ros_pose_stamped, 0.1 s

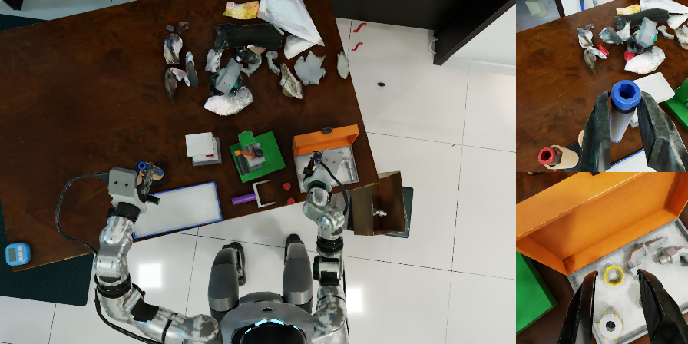R 391 -171 94, 70 -20 -68, -35 -93 -8, 31. L 379 248 305, 88 -23 -41, -25 -97 0, 18. Camera 261 5 1189, 10 -1 -99, -5 -100 0
right_pose: {position: {x: 0.3914, y: -0.1714, z: 0.0939}, orientation: {x: 0.899, y: -0.178, z: 0.398, w: 0.033}}
right_gripper: {position: 0.0310}
left_pose: {position: {x: 0.3789, y: 0.2483, z: 0.3051}, orientation: {x: 0.834, y: -0.107, z: 0.537, w: 0.070}}
left_gripper: {position: 0.0176}

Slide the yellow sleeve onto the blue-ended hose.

right_pose: {position: {x: 0.3891, y: -0.1647, z: 0.0815}, orientation: {x: 0.903, y: -0.203, z: 0.375, w: 0.053}}
right_gripper: {position: 0.0311}
left_pose: {position: {x: 0.3788, y: 0.2485, z: 0.3052}, orientation: {x: 0.833, y: -0.108, z: 0.537, w: 0.069}}
left_gripper: {position: 0.0000}
